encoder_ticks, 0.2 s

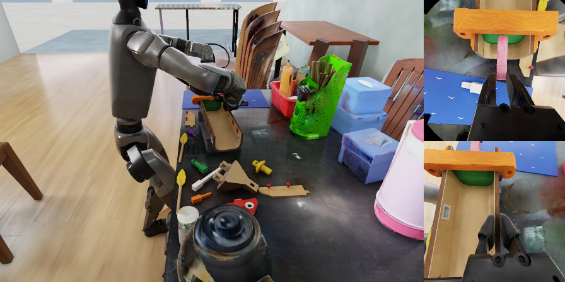R joints -58 -66 65 -2 44 18 39, 280 -87 92, 15 67 -73, 98 -21 0, 8. L joints -58 51 -52 13 -10 16 -74, 277 95 95, -12 -47 -87, -98 19 3, 15. Camera -124 -886 519, 33 78 -54, 92 -39 0
1387,1297,2789,2027,2545,2255,2487,8,1384,2634,1459,2200,1939,2233,1209,15

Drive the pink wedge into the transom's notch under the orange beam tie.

1387,1300,2792,2027,2545,2258,2490,0,1382,2629,1454,2186,1943,2250,1215,0
